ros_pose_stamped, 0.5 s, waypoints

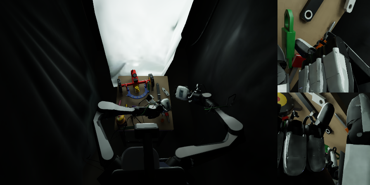R 481 -300 99, -1 0 -100, -45 -89 0, 24, tips 49 95 61, 51 46 65, 27 74 -2, 39 71 -18, 48 69 -36. L 391 -121 38, -3 5 -100, 54 -84 -6, 11, tips 33 -97 63, 36 -48 70, 25 -74 9, 40 -72 -4, 57 -69 -15. Camera -100 38 1163, 49 -1 -87, 1 -100 1
right_pose: {position: {x: 0.4814, y: -0.2997, z: 0.0989}, orientation: {x: -0.973, y: 0.233, z: 0.005, w: 0.001}}
right_gripper: {position: 0.0244}
right_thumb: {thumb_x: 0.0487, thumb_y: 0.0948, thumb_z: 0.0608}
right_index: {index_x: 0.0508, index_y: 0.0458, index_z: 0.0655}
right_middle: {middle_x: 0.0272, middle_y: 0.0737, middle_z: -0.0024}
right_ring: {ring_x: 0.0391, ring_y: 0.0712, ring_z: -0.0180}
right_little: {little_x: 0.0479, little_y: 0.0688, little_z: -0.0362}
left_pose: {position: {x: 0.3908, y: -0.1211, z: 0.0380}, orientation: {x: -0.959, y: -0.283, z: 0.008, w: 0.027}}
left_gripper: {position: 0.0110}
left_thumb: {thumb_x: 0.0331, thumb_y: -0.0965, thumb_z: 0.0629}
left_index: {index_x: 0.0359, index_y: -0.0481, index_z: 0.0702}
left_middle: {middle_x: 0.0252, middle_y: -0.0740, middle_z: 0.0087}
left_ring: {ring_x: 0.0404, ring_y: -0.0723, ring_z: -0.0044}
left_little: {little_x: 0.0570, little_y: -0.0692, little_z: -0.0154}

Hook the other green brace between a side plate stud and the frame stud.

right_pose: {position: {x: 0.4814, y: -0.2977, z: 0.0989}, orientation: {x: -0.972, y: 0.233, z: 0.006, w: 0.000}}
right_gripper: {position: 0.0278}
right_thumb: {thumb_x: 0.0487, thumb_y: 0.0946, thumb_z: 0.0607}
right_index: {index_x: 0.0508, index_y: 0.0464, index_z: 0.0652}
right_ring: {ring_x: 0.0391, ring_y: 0.0712, ring_z: -0.0179}
right_little: {little_x: 0.0478, little_y: 0.0687, little_z: -0.0362}
left_pose: {position: {x: 0.4205, y: -0.0510, z: 0.0580}, orientation: {x: -0.968, y: -0.245, z: -0.058, w: -0.004}}
left_gripper: {position: 0.0000}
left_thumb: {thumb_x: 0.0331, thumb_y: -0.0966, thumb_z: 0.0630}
